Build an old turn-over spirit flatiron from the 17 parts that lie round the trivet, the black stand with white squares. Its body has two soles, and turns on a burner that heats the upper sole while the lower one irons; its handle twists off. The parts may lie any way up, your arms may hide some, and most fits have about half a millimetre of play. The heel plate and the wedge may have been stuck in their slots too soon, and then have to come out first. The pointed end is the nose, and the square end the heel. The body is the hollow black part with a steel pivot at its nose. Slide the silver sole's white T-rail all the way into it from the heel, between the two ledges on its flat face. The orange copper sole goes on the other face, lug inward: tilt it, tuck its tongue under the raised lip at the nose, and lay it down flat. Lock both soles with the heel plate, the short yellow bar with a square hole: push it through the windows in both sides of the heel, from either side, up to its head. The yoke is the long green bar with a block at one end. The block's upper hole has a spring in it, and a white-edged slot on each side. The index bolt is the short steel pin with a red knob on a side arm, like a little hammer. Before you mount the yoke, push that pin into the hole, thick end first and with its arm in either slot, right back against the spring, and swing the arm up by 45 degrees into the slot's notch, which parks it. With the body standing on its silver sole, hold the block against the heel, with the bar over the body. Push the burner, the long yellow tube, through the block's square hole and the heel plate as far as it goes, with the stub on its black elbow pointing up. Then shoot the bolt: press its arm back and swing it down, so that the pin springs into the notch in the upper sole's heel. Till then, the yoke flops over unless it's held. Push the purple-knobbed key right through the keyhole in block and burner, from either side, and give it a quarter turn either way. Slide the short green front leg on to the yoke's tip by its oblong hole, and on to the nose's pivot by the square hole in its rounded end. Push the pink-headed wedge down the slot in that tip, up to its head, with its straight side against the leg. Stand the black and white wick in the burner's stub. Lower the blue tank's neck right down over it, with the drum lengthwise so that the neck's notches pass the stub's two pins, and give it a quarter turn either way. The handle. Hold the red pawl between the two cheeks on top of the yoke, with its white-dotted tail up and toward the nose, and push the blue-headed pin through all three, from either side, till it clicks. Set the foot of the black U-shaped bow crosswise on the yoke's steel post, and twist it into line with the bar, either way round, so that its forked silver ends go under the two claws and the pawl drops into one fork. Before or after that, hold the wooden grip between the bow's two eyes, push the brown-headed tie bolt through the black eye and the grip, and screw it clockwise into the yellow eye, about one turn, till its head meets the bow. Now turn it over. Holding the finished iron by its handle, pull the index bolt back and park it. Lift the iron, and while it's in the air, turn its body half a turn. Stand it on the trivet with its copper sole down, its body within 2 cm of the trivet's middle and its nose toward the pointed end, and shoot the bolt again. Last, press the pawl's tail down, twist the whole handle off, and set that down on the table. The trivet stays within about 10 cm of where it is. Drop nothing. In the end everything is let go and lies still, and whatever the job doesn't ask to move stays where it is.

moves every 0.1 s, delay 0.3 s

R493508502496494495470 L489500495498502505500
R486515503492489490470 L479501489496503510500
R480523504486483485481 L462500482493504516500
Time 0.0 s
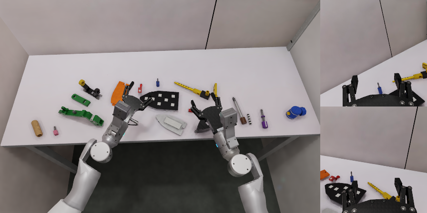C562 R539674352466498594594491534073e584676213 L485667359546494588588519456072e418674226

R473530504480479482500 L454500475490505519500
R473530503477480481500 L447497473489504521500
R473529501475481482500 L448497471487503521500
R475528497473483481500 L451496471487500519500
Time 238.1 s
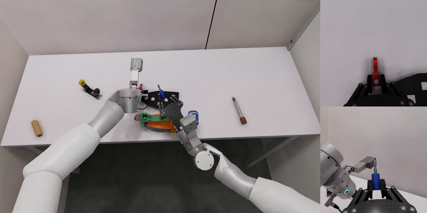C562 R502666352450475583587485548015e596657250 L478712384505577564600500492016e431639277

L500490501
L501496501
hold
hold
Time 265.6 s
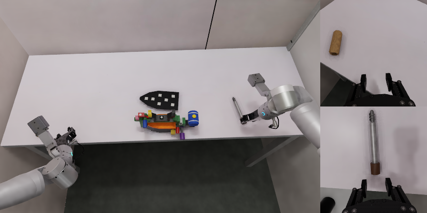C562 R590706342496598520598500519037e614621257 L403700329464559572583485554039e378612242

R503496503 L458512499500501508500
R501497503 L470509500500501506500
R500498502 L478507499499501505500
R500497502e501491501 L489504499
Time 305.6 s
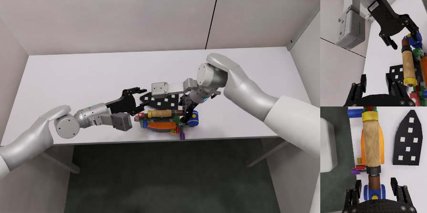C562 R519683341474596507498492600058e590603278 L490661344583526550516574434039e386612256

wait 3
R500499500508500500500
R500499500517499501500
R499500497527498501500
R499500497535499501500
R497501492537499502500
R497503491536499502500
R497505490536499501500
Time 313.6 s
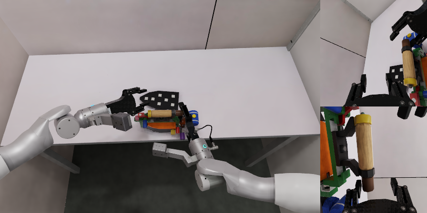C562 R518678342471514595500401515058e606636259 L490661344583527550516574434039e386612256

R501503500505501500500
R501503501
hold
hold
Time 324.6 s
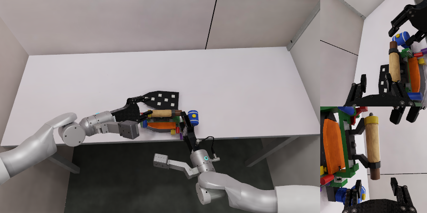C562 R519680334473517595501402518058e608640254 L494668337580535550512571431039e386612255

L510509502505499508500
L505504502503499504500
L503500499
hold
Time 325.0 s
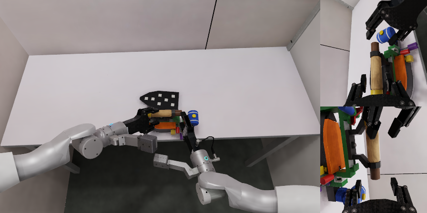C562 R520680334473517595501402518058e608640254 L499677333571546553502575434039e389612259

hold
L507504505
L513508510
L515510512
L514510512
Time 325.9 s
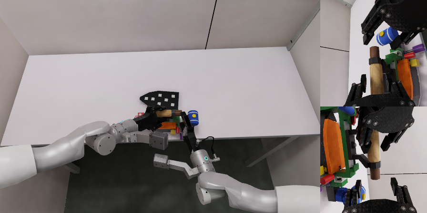C562 R520680334473517595501402518058e608640254 L506681338570546554500576435039e396614266

L500500500500500500474
L500500500500500500475
L500500500500500500475
hold
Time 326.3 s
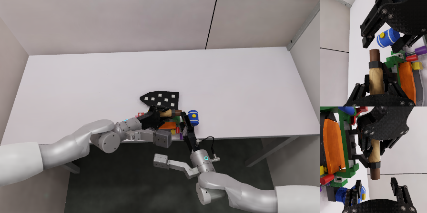C562 R520680334473517595501402518058e608640253 L508683340570546554500576435025e398615268

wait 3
R498506496500499508470 L500500504
R496512491500498517470 L500500507
R499524488497499527481 L500499506
R498529486495501535500 L500500503
R501531487494505537500 L501500501
R500529488493506537500
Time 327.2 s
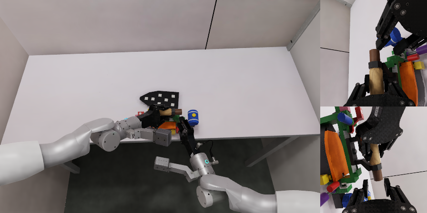C562 R517682332467511594519403518030e608644250 L508683341570546554500576435025e399615269

R501527489493508537500
R502525489493510537500e476535473
R501524490493512536500e472535470
R504524491493513535500
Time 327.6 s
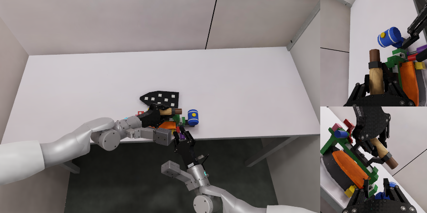C562 R517692327470499595568430521029e604656240 L508683341570546554500576435025e399615269

R502521493494512529500
R502518495495510524500
R501513497497507518500e478517476
R501510499498506511500e481514475
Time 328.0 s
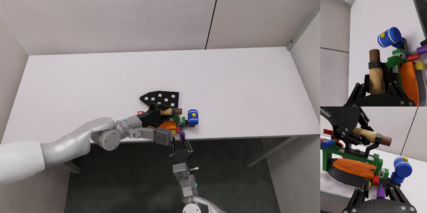C562 R518700323487496599596476511029e594668231 L508683341570546554500576435025e399615269

R504508499498504506500
R501503500
R501502500
R501502500
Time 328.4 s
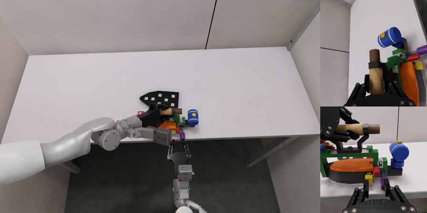C562 R517705322497497600600499503029e586674224 L508683341570546554500576435025e399615269

R501502500
hold
hold
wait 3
R501500509
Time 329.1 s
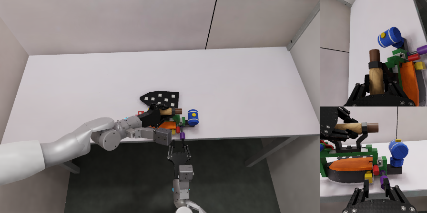C562 R518705322498498600600500502029e585674224 L508683341570546554500576435025e399615269

R501499518501499499500
R501497523
R501498522e494501504
R500497518e494502502
R501499514
R500500508500500499472
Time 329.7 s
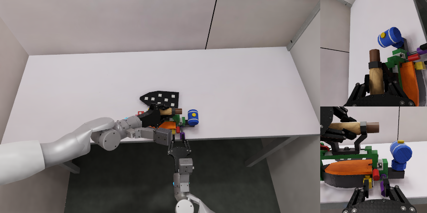C562 R518706328496497600600499504029e584674226 L508683341570546554500576435025e399615269

R501499504500499499472
R500499501500499500485
R501499501500500500488
R501499501500500500488
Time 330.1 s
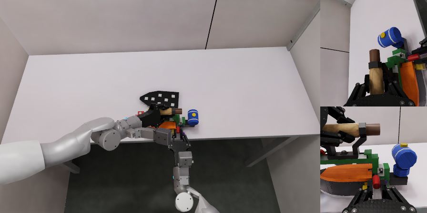C562 R518705333496497600600499504015e582675227 L508683341570546554500576435025e399615269

R501499501500500500488
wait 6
R505499500500501500490
R509499500499502501490
R511499500499502502490
R511499500499502501490
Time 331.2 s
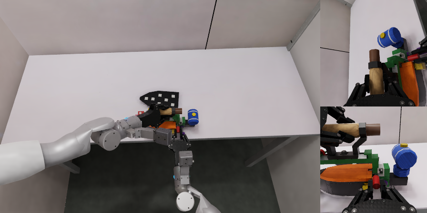C562 R518705333496497600600498504013e583675227 L508682341570546554500576435025e399615269

R507500500
R504500500
R502500500
R502500500
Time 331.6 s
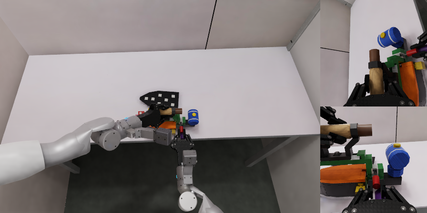C562 R522705333498499600600500502013e585674227 L508682341570546554500576435025e399615269

R502500500
R502500500
R502500500
R502500500
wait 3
R501497500496500500490
R501494500492500500490
R501492501491500500490
R501491502492500500490
R501490503492500500490
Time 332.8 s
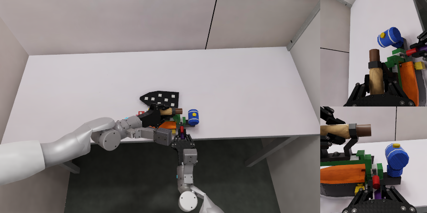C562 R522705333498503600600500502013e586673226 L509682341570546554500576435025e399615269

R500490504492500500490
R500489505492500500490
R500488505492500500490
R500487506493500500490
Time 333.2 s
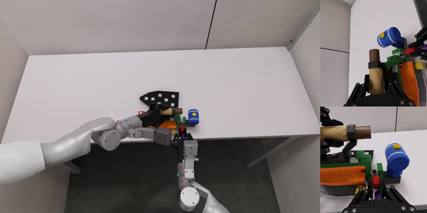C562 R522703333498518598600500502013e589672227 L509682341570546554500576435025e399615269

R500487507493500500490
R500486508493500501490
R500486509493500501490
R497487507e493503501
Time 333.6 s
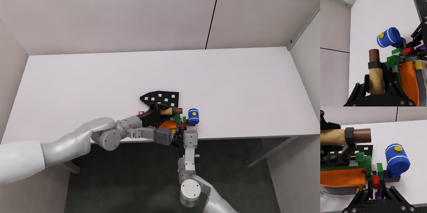C562 R522702333499532595600500502013e590671228 L509682341570546554500576435025e399615269

R494488506e491505498
R494492503503500501514
R495492503503499501509
R495496501501499501506
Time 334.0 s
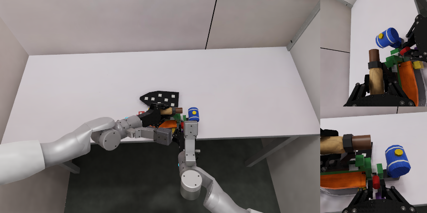C562 R522700335499541591600500501014e589671230 L509682342570546555501576435025e399615269

R495499499
R495500499
R495500499
R495497491
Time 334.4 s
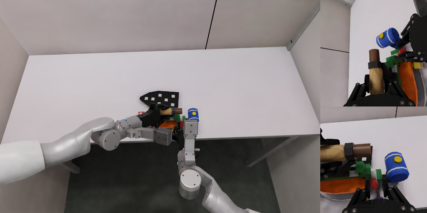C562 R522698336500539592600500500023e588672230 L508682341570546554500576435025e399615269

R495493483
R495494481
R495496484
R494499490e499503490
R494501495e497503493
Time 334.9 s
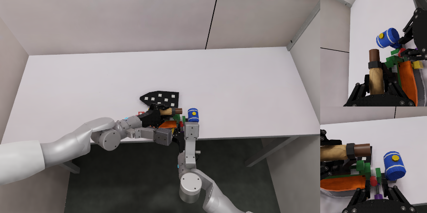C562 R522696333500539592600500499023e589672228 L508683341570546554500576435025e399615269

R494502497
R494501498
R494500498
R494500498
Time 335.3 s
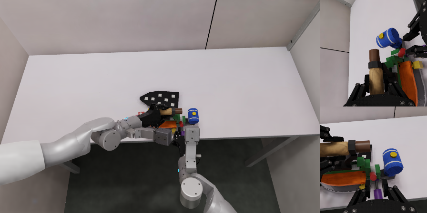C562 R523695330500539592600500500023e589672225 L508683341570546554500576435025e399615269

R496501498
R496501498
R496501498
R496500499
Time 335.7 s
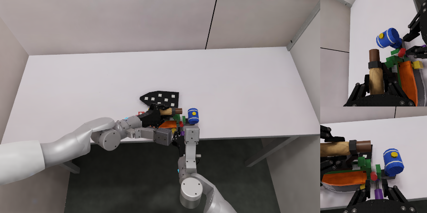C562 R522695330500539592600500500023e589672225 L508683341570546554500576435025e399615269

R496500499
R497500499
R497500499
R497500499
R498500499
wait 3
R499499488
R500497476
R501499475
R501499480
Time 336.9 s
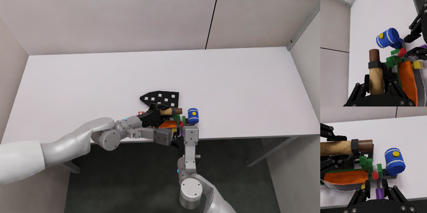C562 R521695329499539592600501501023e589672225 L508683341570546554500576435025e399615269

R501500489e497503483 L500487502
R501501496e494505484 L500475503
R502502500 L500464504
L504453504503501498490
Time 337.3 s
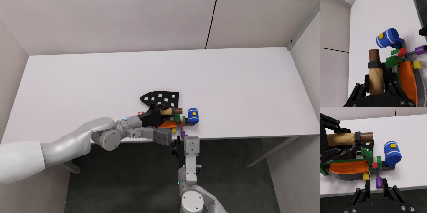C562 R521694320498539592600500502023e591672220 L508682341570547554500576435025e399615269

L507447503504501497490
L506449503503501497490
Re495503491 L505451503503501498490
Re494503490 L505450503504501498490
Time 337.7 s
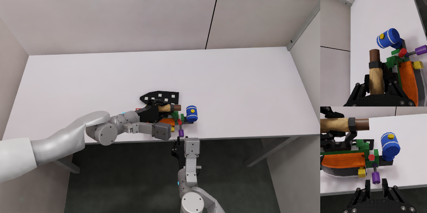C562 R521694320498539592600501501023e589673217 L507673341569549553499574433025e397610267

R502502499 L505456503504501498490e495493495
L505463503503501498490e497496496
L504476502503500498490
L504484501503500498490
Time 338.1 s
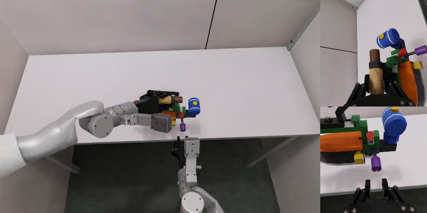C562 R521694320498539592600501501023e588674215 L507659342569549553499574433025e395605265

L504486501503501498490
L504486502503501498490
L504487502503501498490
L504487502503501498490
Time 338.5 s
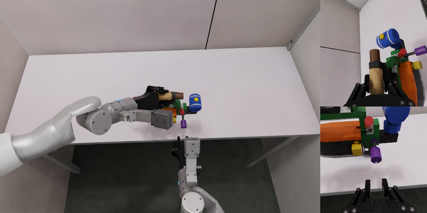C562 R521694320499539592600501501023e588674214 L507655342569549554500574433025e394605265

L504487502503501499490
L504487502503500499490
L503487503503500498490
L505486502503501498490
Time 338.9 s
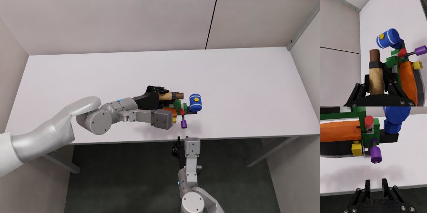C562 R521694320499539592600501501023e588674214 L507655341569548553500574433025e394605265

L505487501503501498490
L504487502503501498490
L504487502503501498490
L504487502503501498490
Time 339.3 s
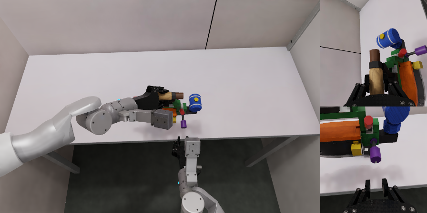C562 R521694320499539592600501501023e588674214 L507655342569549554500574433025e394605265

L503488502
L503488502
L503488502
L504488502
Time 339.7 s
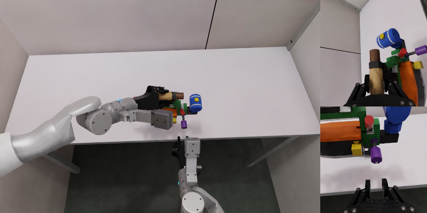C562 R521694320499539592600501501023e588674214 L507655342569548554500575433025e394605265

L504488502
L503490502
L503491502
L503491502
L502493501
L501496501
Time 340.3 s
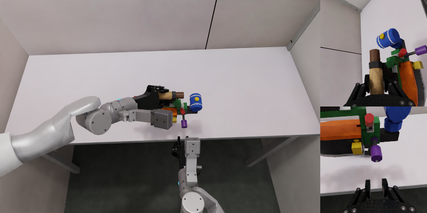C562 R521694320499539592600501501023e588674214 L508654342570547554500575434025e394605265

L501498500
L501498500
L501498500
L501498500
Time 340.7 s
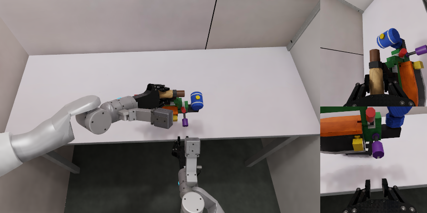C562 R521694320499539592600501501023e588674214 L508652342570546554500576435025e394604265

L500498500
hold
hold
hold
hold
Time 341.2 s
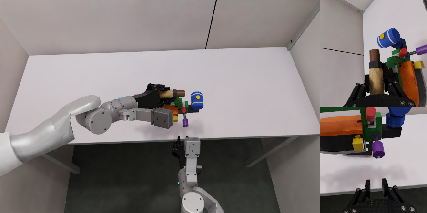C562 R521694320499539592600501501023e588674214 L508652342570546554500576435025e394604265

hold
hold
hold
hold
hold
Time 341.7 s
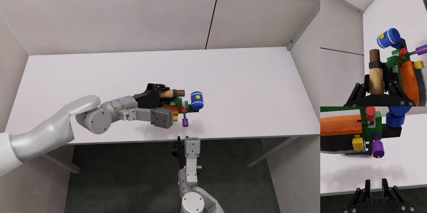C562 R521694320499539592600501501023e588674214 L508652342570546554500576435025e394604265

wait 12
R491490499503495501478
R483480498505490503478
R476466501510485504489
R472456504513482504500
R477458508513484501500
R484461512513486500500
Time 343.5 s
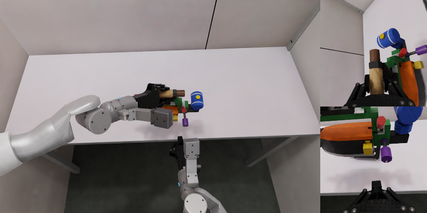C562 R516688320488533594599503512000e591672215 L508652342570546554500576435025e394604264

R487474518510490499500
R490484523507495499500
R492494521503498499500
R494499518
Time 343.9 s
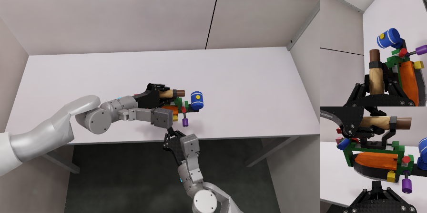C562 R507672324466516593594501534000e598668221 L508652342570546554500576435025e394604264

R497501510
R499501504
hold
hold
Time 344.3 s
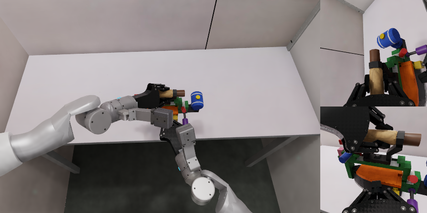C562 R504670331463512592593499537000e596668227 L508652342570546554500576435025e394604264

R499501512
R499502523
R500504520501501501500
R500507511
R500512499503500501500
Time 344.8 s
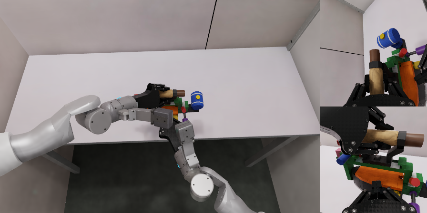C562 R504670334463513592593499538000e595668228 L508652342570546554500576435025e394604264

R500512492505500501500
R500519489503500501500
R500521491503500501500
R500522495503499501500
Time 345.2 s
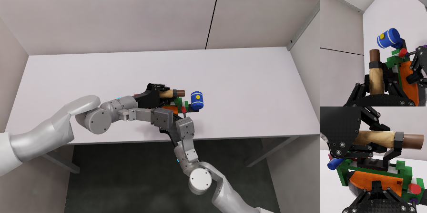C562 R504672338463507593593499537000e594669230 L508652342570546554500576435025e394604264

R500522498503499501500
R500520502503500501500
R499520504503500501500
R499518507504500502500
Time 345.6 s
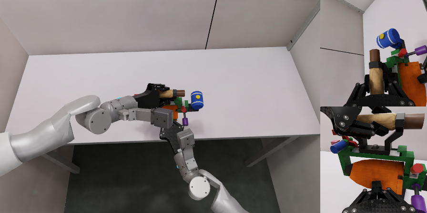C562 R504678335463501593593499537000e593670227 L508652342570546554500576435025e394604264

R499517509504500502500
R500515511505500501500
R499514512505500501500
R499511514505501502500
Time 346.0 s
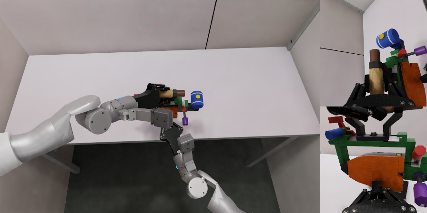C562 R504685337463494593593500537000e590671227 L508652342570546554500576435025e394604264

R499508515505501502500
R499505517504500501500
R499502518504500501500
R500497517505500502500
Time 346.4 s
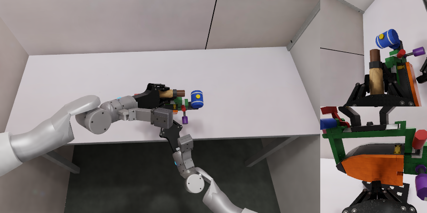C562 R504689342463485592593499537000e585673230 L508652342570546554500576435025e394604264

R500494515505500502500
R501495509
R500499504
hold
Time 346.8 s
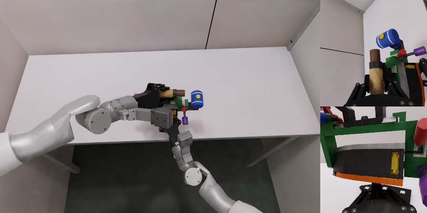C562 R503690348463479590593499537000e580674234 L508651342570546554501576435025e394604264

hold
R504505490
R508511480
R511516473
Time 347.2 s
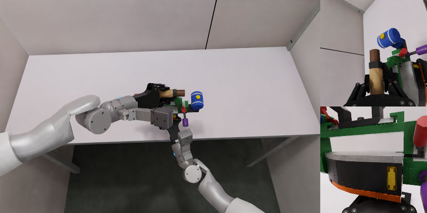C562 R503689350464477590593499537000e579674235 L508651342570546554501576435025e394604264

R511515470e510502475
R510512474e509502478
R509509480
R506504490
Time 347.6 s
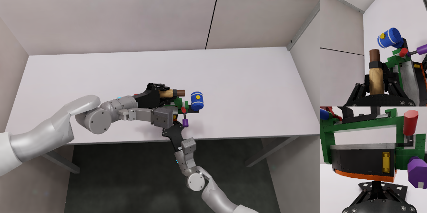C562 R507693342464476590593499537000e582674231 L508651342570546554500576435025e394604264

R502502496
hold
hold
hold
